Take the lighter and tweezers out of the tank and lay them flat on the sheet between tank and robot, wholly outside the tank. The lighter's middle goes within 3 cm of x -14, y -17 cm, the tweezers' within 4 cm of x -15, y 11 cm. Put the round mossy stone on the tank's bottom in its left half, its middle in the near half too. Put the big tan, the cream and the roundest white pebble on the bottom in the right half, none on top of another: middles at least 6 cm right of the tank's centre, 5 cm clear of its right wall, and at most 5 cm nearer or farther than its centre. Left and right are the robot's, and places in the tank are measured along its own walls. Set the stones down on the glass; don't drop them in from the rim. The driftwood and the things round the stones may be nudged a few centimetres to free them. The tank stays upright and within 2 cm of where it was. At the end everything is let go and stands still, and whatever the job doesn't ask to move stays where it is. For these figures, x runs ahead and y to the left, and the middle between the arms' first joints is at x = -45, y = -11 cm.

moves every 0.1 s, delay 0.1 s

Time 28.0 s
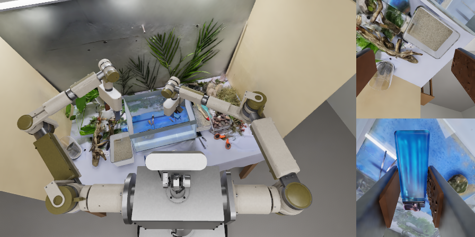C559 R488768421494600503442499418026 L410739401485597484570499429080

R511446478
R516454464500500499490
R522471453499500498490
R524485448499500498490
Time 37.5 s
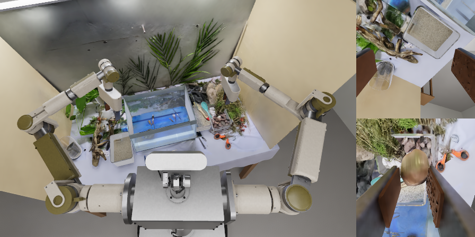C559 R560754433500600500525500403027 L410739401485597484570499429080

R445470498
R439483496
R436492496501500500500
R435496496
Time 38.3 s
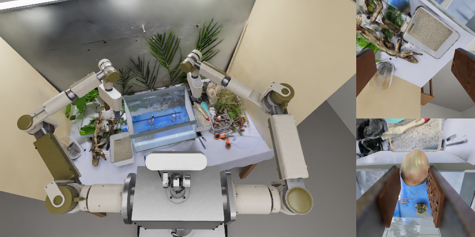C559 R510745432500600502523503403027 L410739401485597484570499429080

R448534495
R467550496
R481559497
R493564497
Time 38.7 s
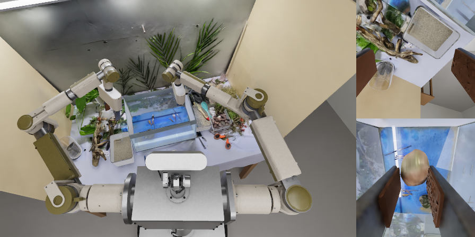C559 R495763432499600504523504403027 L410739401485597484570499429080

R498564498
R500565498
R501565498
R501561497
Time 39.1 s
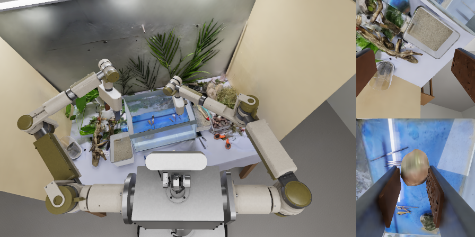C559 R495790432499600504523504403027 L410739401485597484570499429080

R500556497
R500541497
R500528497
R500515497
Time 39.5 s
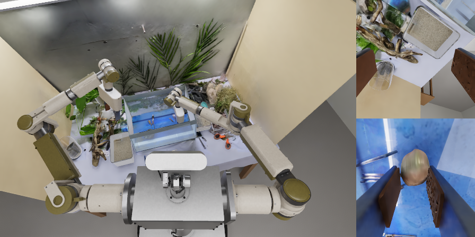C559 R495808431499600503523503403027 L410739401485597484570499429080

R500504499
hold
hold
R500500500500500500514
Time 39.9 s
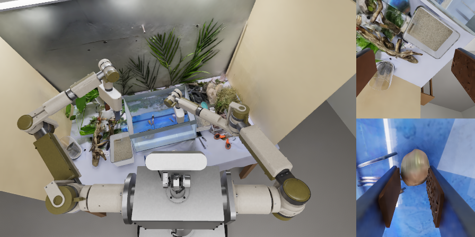C559 R495808431499600504523504403027 L410739401485597484570499429080

R499500500500500500513
R500500500500500500505
hold
hold
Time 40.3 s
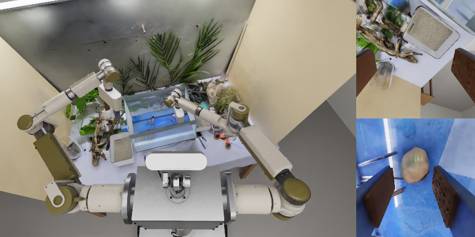C559 R494808431499600504523504403040 L410739401485597484570499429080

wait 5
R500489500
R500479500
R500462501
R500450501
R500443503
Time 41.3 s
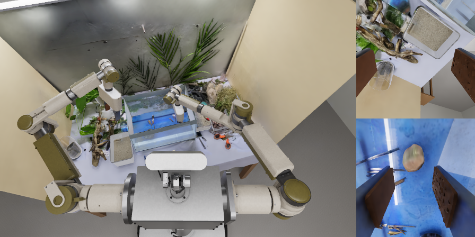C559 R494792431499600503523503403040 L410739401485597484570499429080

R500440502
R500438502
R501438502
R509440503
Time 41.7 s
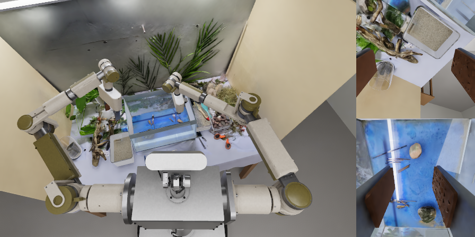C559 R495770431499600503523503403040 L410739401485597484570499429080

R517443504
R535456507499496504500
R548469507496492509500
R559483510495493510500
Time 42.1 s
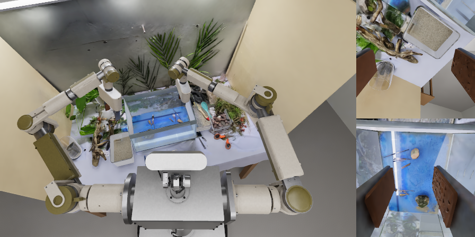C559 R507752432493600500529502404040 L410739401485597484570499429080

R562493510496494509500
R562499508496494508500
R561500508496494508500
R560503508495494509500
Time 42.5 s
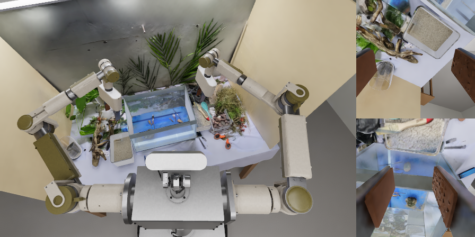C559 R532749435481598493540501408040 L410739401485597484570499429080

R561507507495493509500
R555519507494493510500
R550530506494494511500
R537544504494497509500
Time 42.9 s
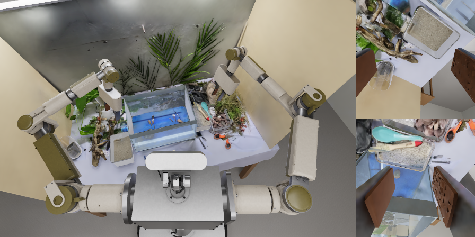C559 R555757437468593482551501414040 L410739401485597484570499429080

R527553502494500508500
R513558500495501507500
R505561499496501506500
R501559498497500503500
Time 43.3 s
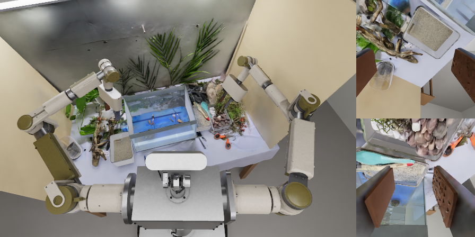C559 R562780438458588476551501414040 L410739401485597484570499429080

R500557498
R499544499
R499533498
R499518498
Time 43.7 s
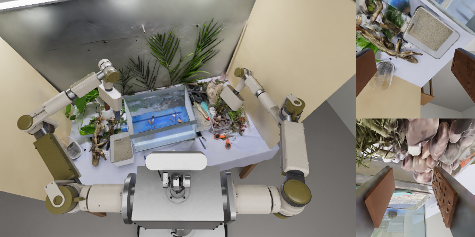C559 R562799437457587475551500414040 L410739401485597484570499429080

R499505499
hold
hold
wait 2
R501505499500500501483
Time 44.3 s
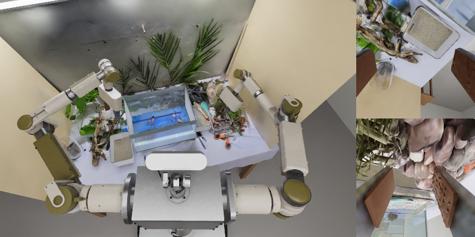C559 R562799437457587475551500414040 L410739401485597484570499429080

R502510499500500501483
R502513499500501500493
R501514499
R500512499
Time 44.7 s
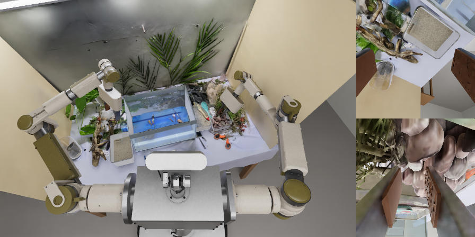C559 R562804437457587475550500413023 L410739401485597484570499429080

R499511500
R499506500
hold
hold
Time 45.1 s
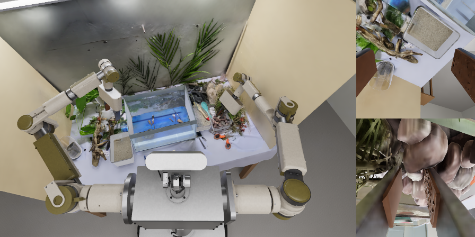C559 R562807437457587475550500413023 L410739401485597484570499429080

hold
R500501500
R500502500
hold
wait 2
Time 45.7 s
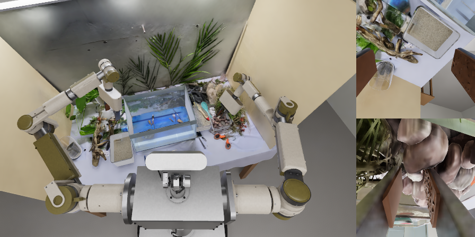C559 R562807437457587475550500413023 L410739401485597484570499429080

hold
R500501500500500501495
R500500500500500500495
R501500500500500500494
R501500500500500500494
R500500500500500500494
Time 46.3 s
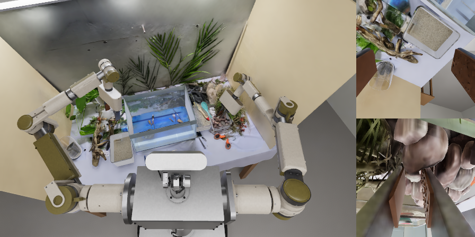C559 R562807437456586475550501414016 L410739401485597484570499429080

R500500500500500500495
R500500500500500500495
R500501500500500500507
hold
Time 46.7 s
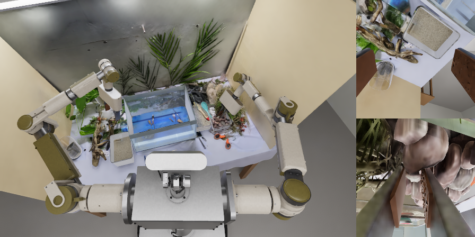C559 R562807437456586475550501413016 L410739401485597484570499429080

hold
hold
R499489500
R497478500501501498500
R496463499501502497500
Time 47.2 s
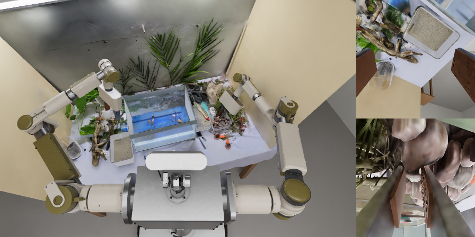C559 R561804436457587475549500413016 L410739401485597484570499429080

R496450501502502497500
R496443502503502496500
R496440501503502496500
R494438502503502496500
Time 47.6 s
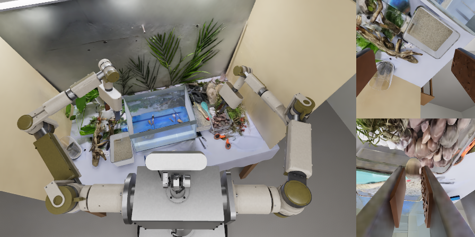C559 R559782437461590479546499411016 L410739401485597484570499429080

R493438502503502496500
R485441500503503496500
R478443499503503495500
R467451497503503496500
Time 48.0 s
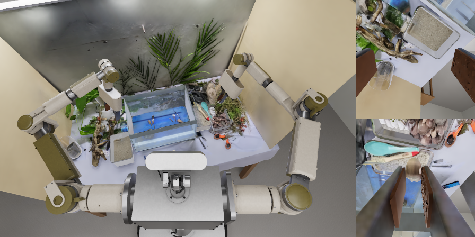C559 R554758437467593484541499409016 L410739401485597484570499429080

R456459496503504496500
R448472494502504496500
R442482493502504497500
R440491491501504498500
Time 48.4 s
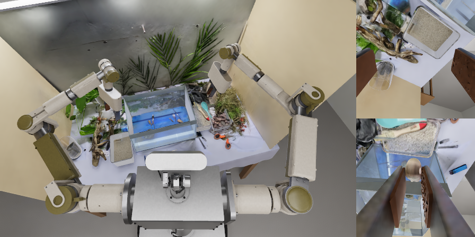C559 R533745434471595489535500406016 L410739401485597484570499429080

R440496491501504498500
R439498491501504497500
R439499490501504497500
R440506490501504498500
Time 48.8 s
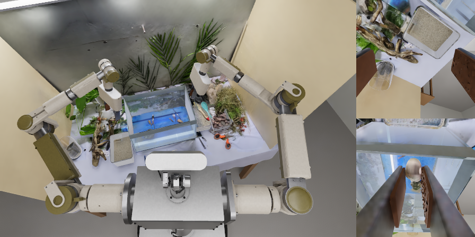C559 R505744431474596493527500404016 L410739401485597484570499429080

R441513491501504497500
R451530492501503498500
R460544492
R478555494
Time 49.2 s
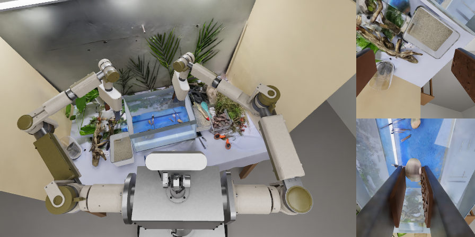C559 R488754430476597496523501403016 L410739401485597484570499429080

R490560496
R498562497
R499562498
R500562498
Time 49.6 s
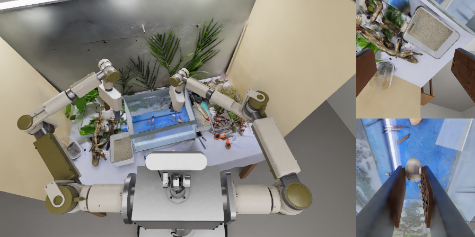C559 R485779430476597496523501403016 L410739401485597484570499429080

R500562497
R499557497
R499553497
R500538497
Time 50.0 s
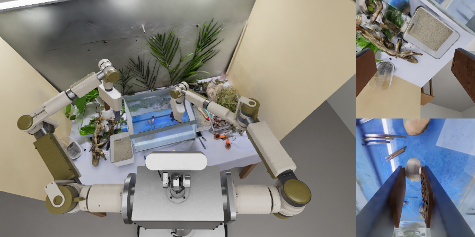C559 R485803430475597495523501403016 L410739401485597484570499429080

R500526497
R499513499
R499503499
hold
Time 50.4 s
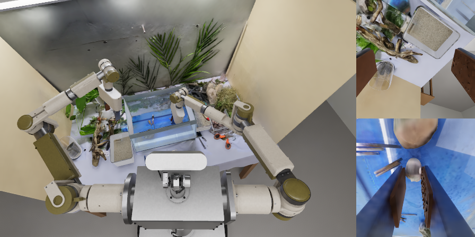C559 R485810429476597495523501403016 L410739401485597484570499429080

hold
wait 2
R500500500500500499516
R500500500500501499516
R499500500500500500506
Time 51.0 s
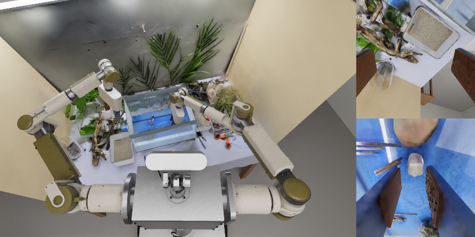C559 R484810429476597495522501403032 L410739401485597484570499429080

hold
hold
hold
hold
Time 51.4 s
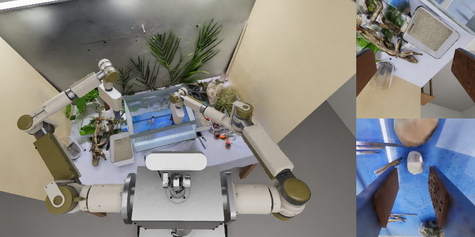C559 R485810429476597495523501403032 L410739401485597484570499429080

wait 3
R500489500
R500479500
R501462501
R501450501
R501442503
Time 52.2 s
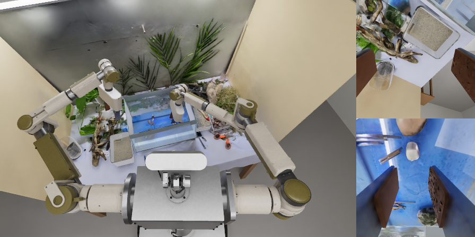C559 R485796428476597494523500403032 L410739401485597484570499429080

R501440502
R501439503
R501438503
R507439505
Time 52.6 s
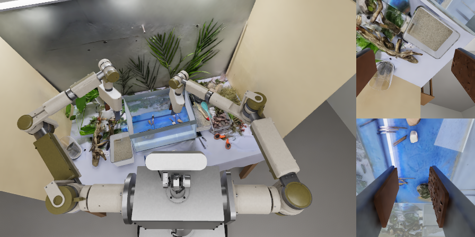C559 R485771429476597494523500403032 L410739401485597484570499429080

R513441507
R525455512500513498500
R535467516499525497500
R547482520499530497500
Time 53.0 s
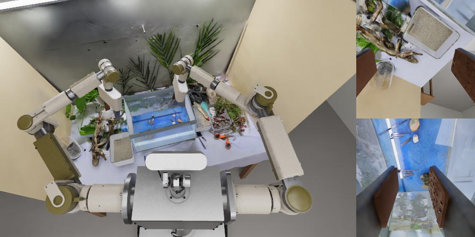C559 R494752432478597497504498400032 L410739401485597484570499429080

R553491523499532496500
R557497524498532496500
R556499524498532496500
R557501524498532496500
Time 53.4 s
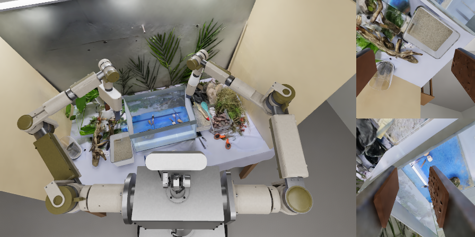C559 R518750442484599505456497410032 L410739401485597484570499429080

R557502523498532496500
R553507521498533495500
R548512519499533495500
R541524516499530496500
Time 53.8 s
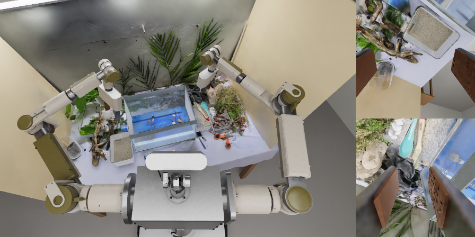C559 R539752450494600508419500442032 L410739401485597484570499429080

R537533514498526497500
R527546510498518499500
R519555507498512500500
R510560502498510501500
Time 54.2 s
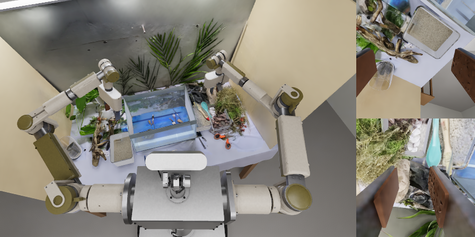C559 R552769455498600507405501468032 L410739401485597484570499429080

R504561500499509501500
R501560498499504500500
R500558498
R499546498
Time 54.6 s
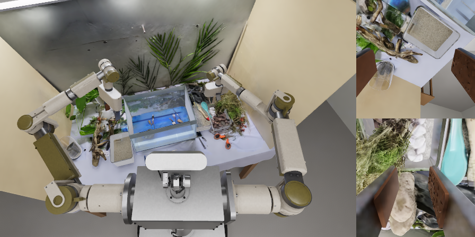C559 R553794456498600506403500476032 L410739401485597484570499429080

R500534498
R500517499
R500505499
hold
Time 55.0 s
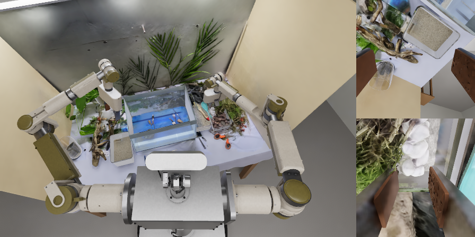C559 R552803455498600505403499476032 L410739401485597484570499429080

hold
R499504500499500499493
R499508501499500499493
R501510502
R506510501
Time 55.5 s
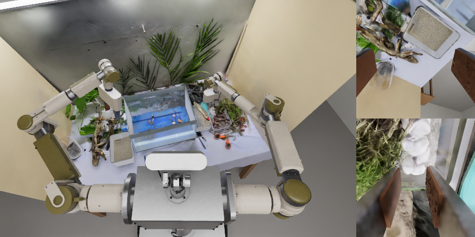C559 R553805456499600505403500475025 L410739401485597484570499429080

R507508501
R506507501
R503508501
R502509500
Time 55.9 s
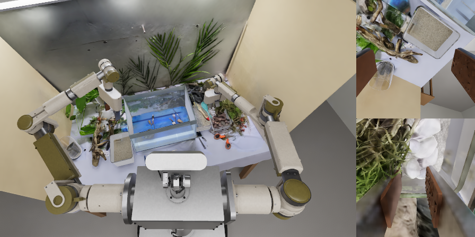C559 R555808457499600505403500476025 L410739401485597484570499429080

R501507500
R500505500
R500502500
R500501500
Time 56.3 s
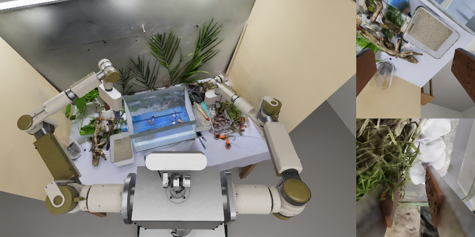C559 R555810457499600505403500476025 L410739401485597484570499429080

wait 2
R500500500500500500495
R500500500500500500495
R499500500500500500492
R500500500500500500492
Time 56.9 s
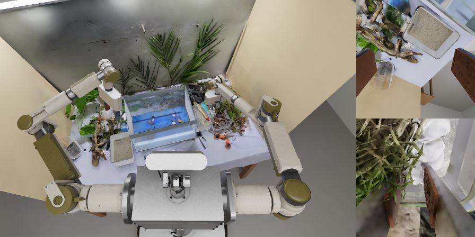C559 R555810457499600505403500476018 L410739401485597484570499429080

R500500500500500500492
R500500500500500500493
R500500500500500500495
R500500500500500500495
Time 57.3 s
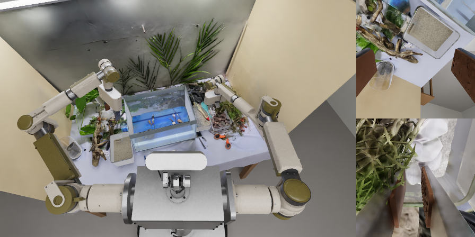C559 R555810457499600505403500475016 L410739401485597484570499429080

R500500500500500500506
hold
hold
hold
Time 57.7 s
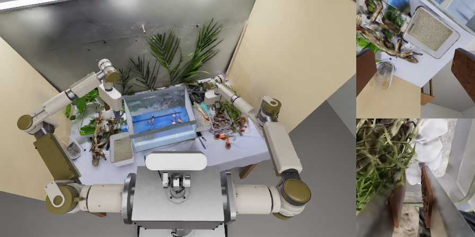C559 R555810457499600505403500475016 L410739401485597484570499429080

R500489500
R500477500
R501460501
R501447501
R500440502
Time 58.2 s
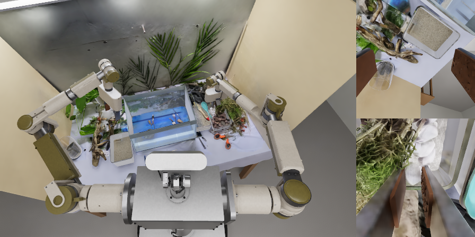C559 R555796456499600504403500475016 L410739401485597484570499429080

R500438502
R500436503
R499436502
R492437498
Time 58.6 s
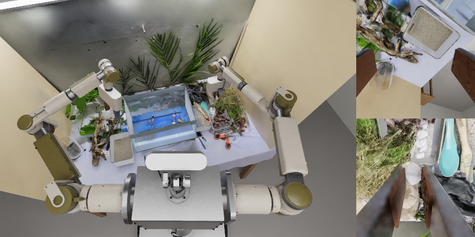C559 R555770456499600504403500475016 L410739401485597484570499429080

R486439494
R472448486
R462457480
R453472475
